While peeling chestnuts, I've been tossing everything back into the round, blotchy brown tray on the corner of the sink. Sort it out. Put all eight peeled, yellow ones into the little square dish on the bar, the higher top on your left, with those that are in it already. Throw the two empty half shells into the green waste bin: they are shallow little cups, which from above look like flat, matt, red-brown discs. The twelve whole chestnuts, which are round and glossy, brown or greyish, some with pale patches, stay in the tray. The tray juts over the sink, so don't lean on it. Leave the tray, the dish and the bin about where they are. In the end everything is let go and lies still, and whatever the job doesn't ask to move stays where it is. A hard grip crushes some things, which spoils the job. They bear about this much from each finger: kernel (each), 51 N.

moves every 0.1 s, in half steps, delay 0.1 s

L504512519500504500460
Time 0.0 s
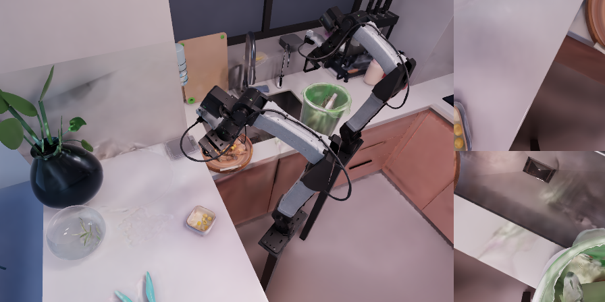C549 R587667508462588528564504576098 L491669400463587533564498576098

L507526539500506500460
L516548574501512502460
L518560597502516503472
L519568620505518507482
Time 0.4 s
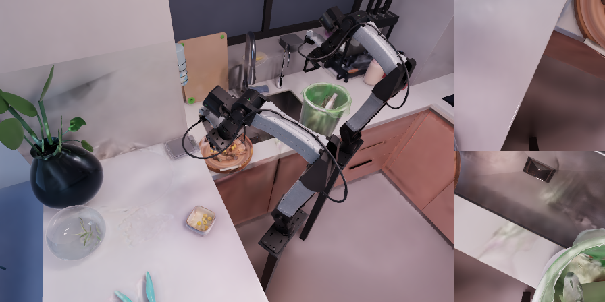C549 R587667508462588528564504576098 L493676407467588534570498572044

L514570631506516508495
L510576643508516509500
L505582646507514507500
L506582648508516509500
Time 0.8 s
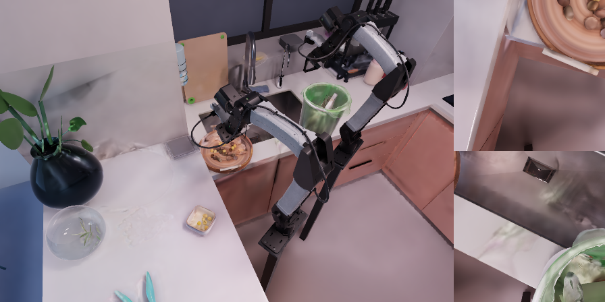C549 R587667508462588528564504576098 L499689428473588538580498561033

L506578651510516508500
L508572640510516508500
L507566631510514508500
L507552609510512508500
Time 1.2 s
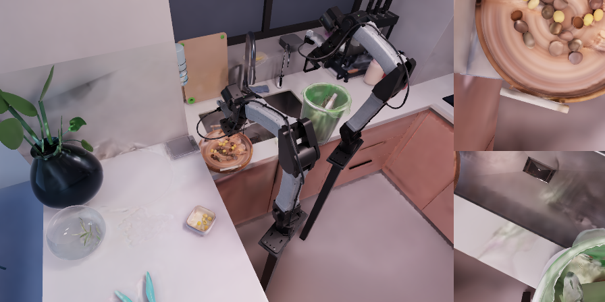C549 R587667508462588528564504576098 L503704449477588542586499550033

L505540596510510508500
L502524581509508506500
L499514573509506506500
L498504564509506506500
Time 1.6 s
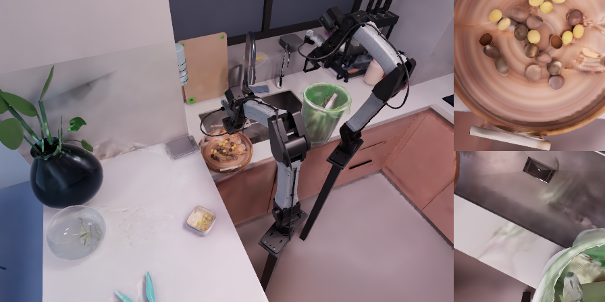C549 R587667508462588528564504576098 L505715462479587544590499544033

L500504553508506504500
L500502543506504505500
L500502539505504504500
L501500533505504504500
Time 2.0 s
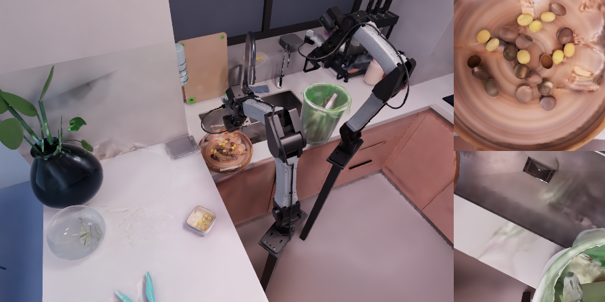C549 R587667508462588528564504576098 L506717468479586546591499542033

L500500532505504504500
L500496524
L500494522
L498492518
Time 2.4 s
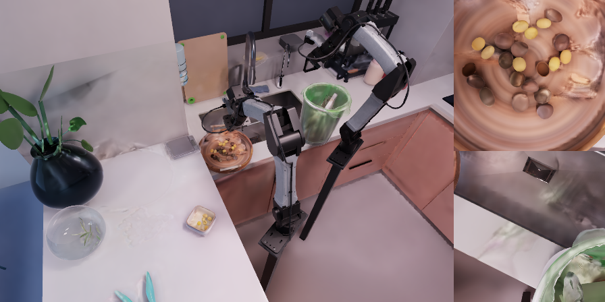C549 R587667508462588528564504576098 L506718470479586547591499541033

L500492517
L500492517
L498494516
L499494513
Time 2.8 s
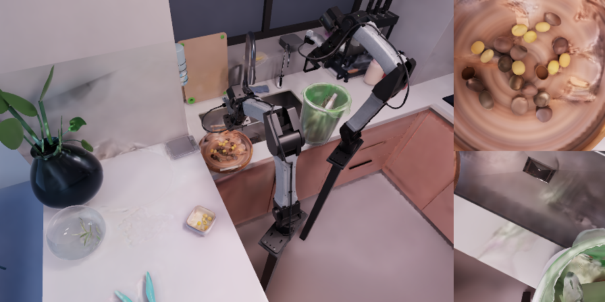C549 R587667508462588528564504576098 L506718471479585548591499541033

L499498506
hold
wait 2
L502518511492514503500
L506534520486526505500
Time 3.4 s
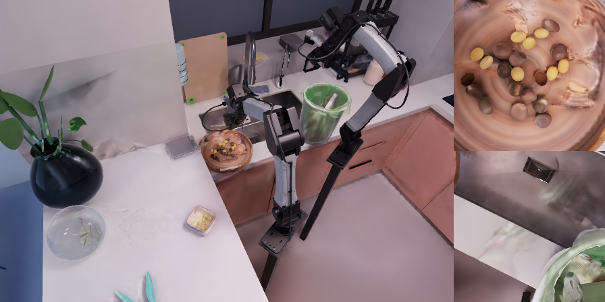C549 R587667508462588528564504576098 L506717472479585549592500540033

L509556528480540506500
L514570524474550508500
L519582524470560509500
L520586525468568510500
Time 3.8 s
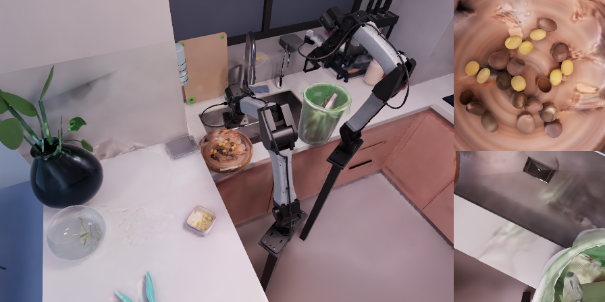C549 R587667508462588528564504576098 L505726478482588545597507523033

L521592524465576509500
L522600521462580509500
L522602514462582509500
L522604507460582508500
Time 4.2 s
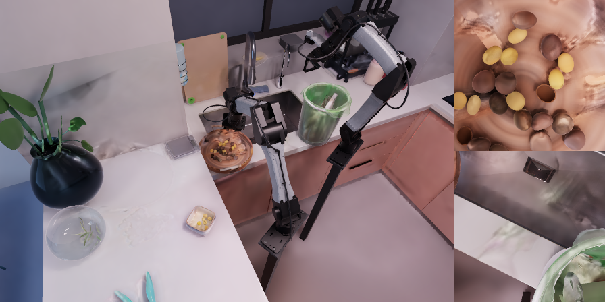C549 R587667508462588528564504576098 L506740486490593536598516487033

L521594495463574506500
L518582490465566505500
L514568481469554504500
L510558479471546503500
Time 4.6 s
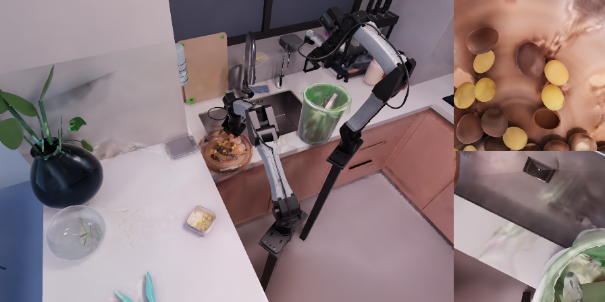C549 R587667508462588528564504576098 L507755490495597525586517452033

L510548476477532501500
L509544474480520499500
L511538473485512496500
L510534479488506496500
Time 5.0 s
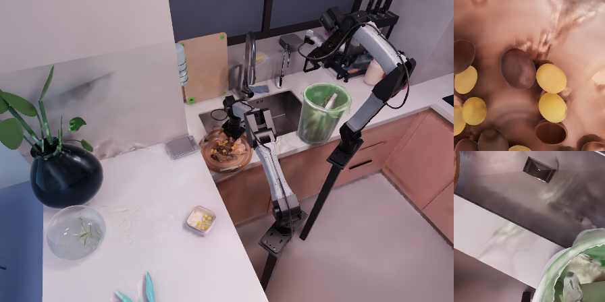C549 R587667508462588528564504576098 L507761490495598519577516438033

L508528480489504495500
L508526483492502496500
L509520484492500496500
L509516484494500495500
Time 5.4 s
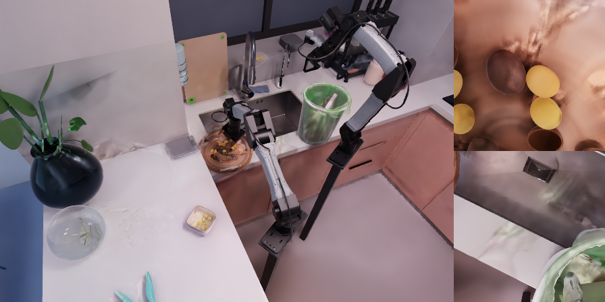C549 R587667508462588528564504576098 L507764489495598517576515437033

L508516483492500496500
L509514484492500496500
L509514482492500496500
L510514483494500495500
L509512484494500495500
L509512484494500495500
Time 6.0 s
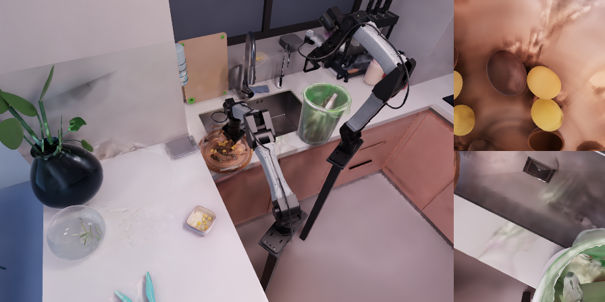C549 R587667508462588528564504576098 L507765489495598517576515437033

L509512484494500495500
L508510487494500495500
L507508488
L504504492
hold
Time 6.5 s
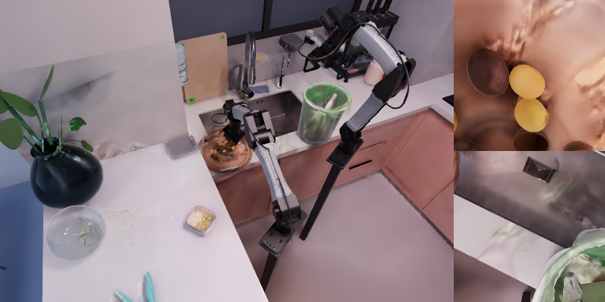C549 R587667508462588528564504576098 L508766488497599515576512436033

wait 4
L497498502
hold
hold
L497498502
L497498502
L498498504
L498498504
L498498504
L495508503
L494516502
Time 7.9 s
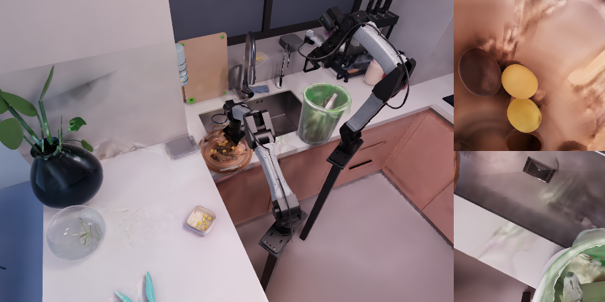C549 R587667508462588528564504576098 L508766487498599514576511436033

L493524500
L492528503
L492528506
L492526506504498502500
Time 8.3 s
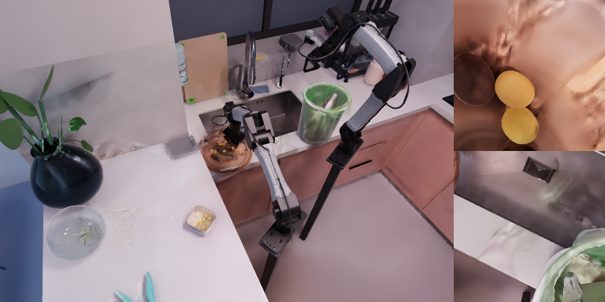C549 R587667508462588528564504576098 L508769487498599513576510436033

L490522507
L490518510
L492520506
L492522503
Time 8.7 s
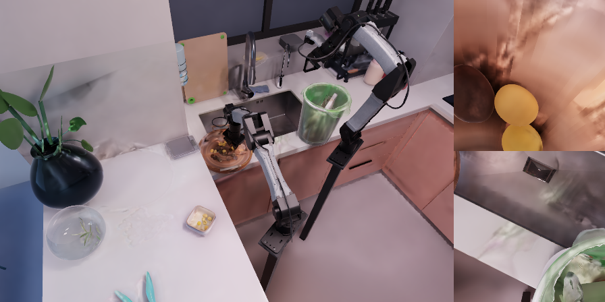C549 R587667508462588528564504576098 L508772488498599514576511436033

L492520503
L491516504
L490512507
L490512507
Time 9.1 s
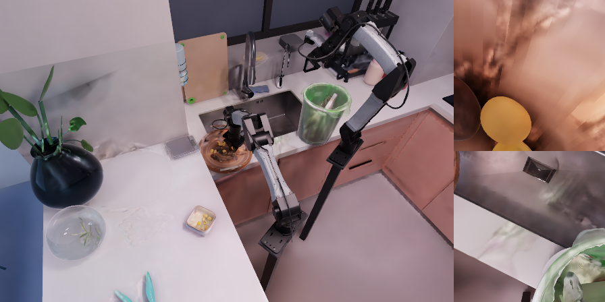C549 R587667508462588528564504576098 L508776487498599513576510436033

L490510510
L488508511
L488504511
L490504507
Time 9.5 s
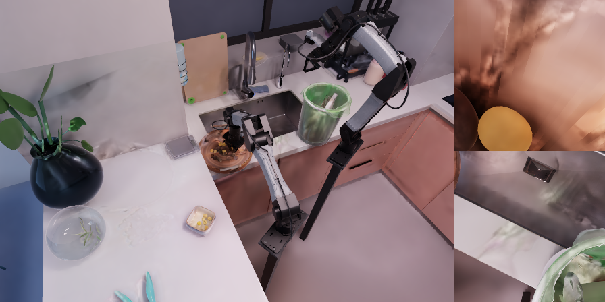C549 R587667508462588528564504576098 L508777488498599513576510436033

L492504506
L492504506
L492504506
L491504504
L492504503
L492504503
L492504503
L492504503
L494504502
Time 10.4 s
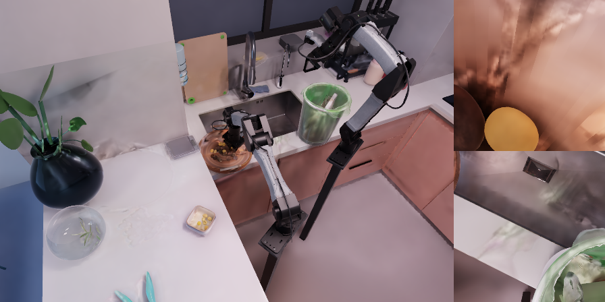C549 R587667508462588528564504576098 L508777488498599514576510436033

L497504499
L499504498
L499504498
L501500497
L501498497
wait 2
L501498497498500501495
L501498497498500501495
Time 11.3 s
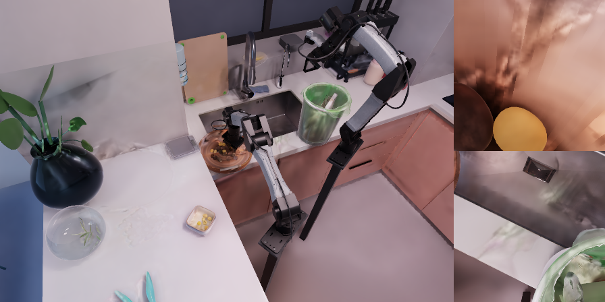C549 R587667508462588528564504576098 L507777488498599515576511436032

L499498498500500500492
L502498499500500500492
L501498497500500500492
L502498496497500499492
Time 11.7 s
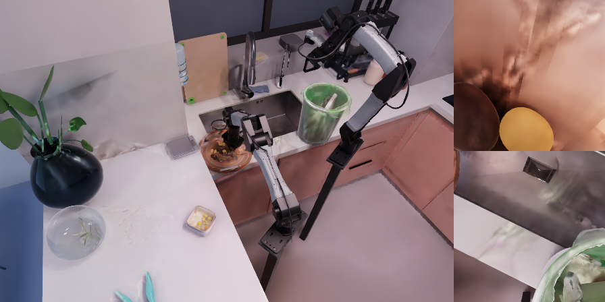C549 R587667508462588528564504576098 L507777489497599516576512436022

L504484495496500498492
L503468498496500498492
L502444503499500498493
L500422507499500498495
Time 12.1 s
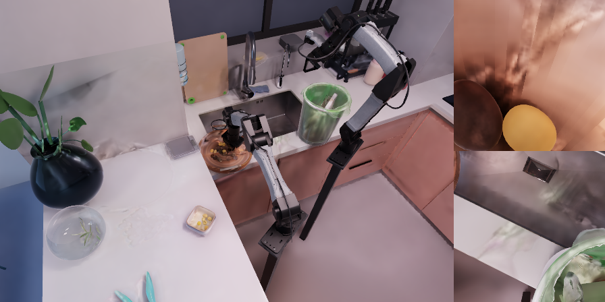C549 R587667508462588528564504576098 L506777489497599515576512436017

L497404499501492497506
L493386493502482499500
L493392476503476498500
L490390468506472501500
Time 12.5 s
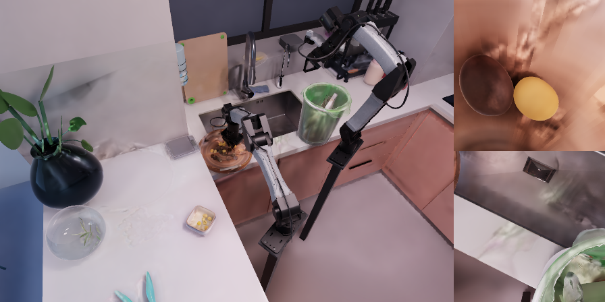C549 R587667508462588528564504576098 L506771488497599513579510439017

L489398459508470502500
L485404460511468502500
L480404446514462503500
L474398438515456504500
